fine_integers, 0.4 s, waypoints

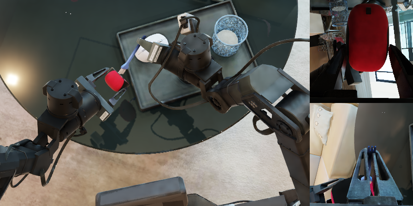R 448 -43 209, 71 62 -35, 8 -56 -82, 6. L 370 40 200, 54 -67 -51, 82 54 17, 55. Camera 100 -3 1081, 22 -4 -97, -20 -98 0
44841,-4343,20867,-20046,3631,-8812,569,36972,3998,19998,11014,18266,-4100,5519

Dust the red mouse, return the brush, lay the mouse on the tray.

44804,-4904,19158,-20341,3765,-8717,0,36961,3980,20006,11017,18260,-4109,1382
